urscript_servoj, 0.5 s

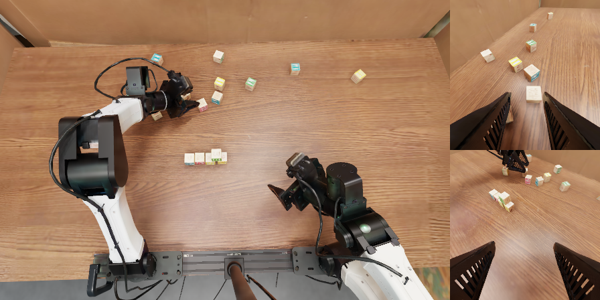R joints 15 41 19 -23 -21 -17, 218 -131 123, 57 51 -64, 66 -75 0, 93. L joints 1 128 79 -5 50 49, 497 126 65, 39 -77 -51, -90 -43 -3, 46. Camera 66 33 790, 32 -1 -95, -3 -100 0
servoj([0.2600, 0.7105, 0.3278, -0.3939, -0.3607, -0.3024]) # right
rq_move(3) # right
servoj([0.0199, 2.2319, 1.3712, -0.0908, 0.8709, 0.8581]) # left
rq_move(130) # left

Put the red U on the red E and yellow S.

rq_move(0) # right
servoj([0.0043, 2.2452, 1.3506, -0.0751, 0.8870, 0.8529]) # left
rq_move(131) # left
